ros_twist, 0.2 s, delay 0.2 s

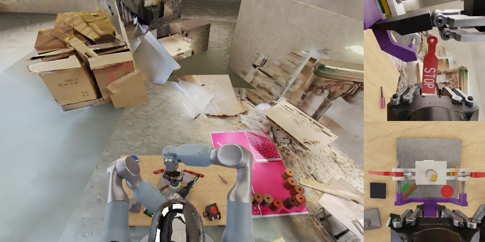R 438 29 564, -5 0 -100, -21 -98 1, 26. L 460 -135 588, 74 -66 -13, -1 -20 98, 28. Camera -59 1 1676, 68 -3 -74, -1 -100 2

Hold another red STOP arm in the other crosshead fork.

right_twist: {linear: {x: 0.000, y: 0.000, z: 0.000}, angular: {x: 0.00, y: 0.00, z: 0.00}}
right_gripper: {position: 0.008}
left_twist: {linear: {x: -0.001, y: 0.004, z: -0.014}, angular: {x: 0.00, y: 0.00, z: 0.00}}
left_gripper: {position: 0.010}
